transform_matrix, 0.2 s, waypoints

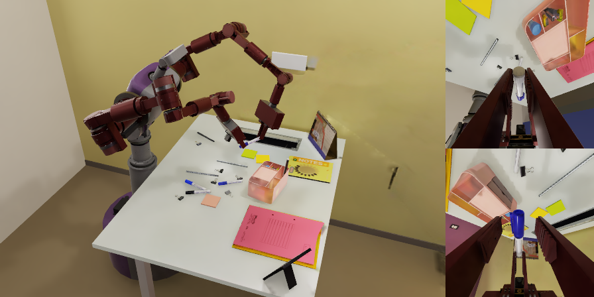R 452 42 229, 34 32 -88, -72 69 -3, 41. L 529 121 241, -22 -28 -93, 72 -69 3, 14. Camera 918 -1470 1279, -29 77 -56, 94 35 0
right matrix: -0.604 -0.719 0.343 0.452 -0.643 0.695 0.322 0.042 -0.470 -0.026 -0.882 0.229; gripper: 0.041
left matrix: 0.658 0.719 -0.225 0.529 0.663 -0.694 -0.279 0.121 -0.357 0.034 -0.934 0.241; gripper: 0.014

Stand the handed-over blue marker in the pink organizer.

right matrix: -0.602 -0.722 0.341 0.454 -0.649 0.691 0.317 0.043 -0.465 -0.030 -0.885 0.225; gripper: 0.040
left matrix: 0.657 0.720 -0.226 0.528 0.664 -0.694 -0.279 0.122 -0.358 0.033 -0.933 0.242; gripper: 0.000
